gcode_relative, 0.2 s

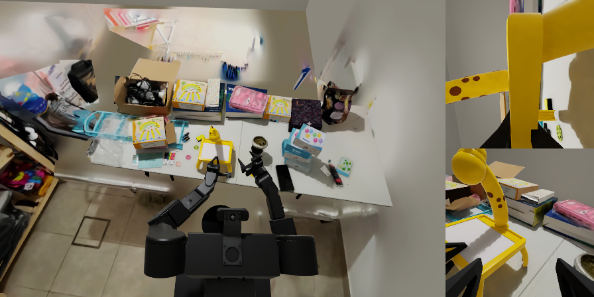R 519 -96 187, 85 52 -7, 52 -84 14, 71. L 556 58 93, 98 -20 -1, -1 1 -100, 11. Camera -109 44 1239, 54 -2 -84, 1 -100 3

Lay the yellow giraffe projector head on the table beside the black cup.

T1 G91 G1 X24.3 Y39.0 Z0.1 A-1.6 B-4.6 C9.9 S72.3
T2 G91 G1 X-10.9 Y20.7 Z2.9 A0.0 B-0.1 C-12.1 S0.0
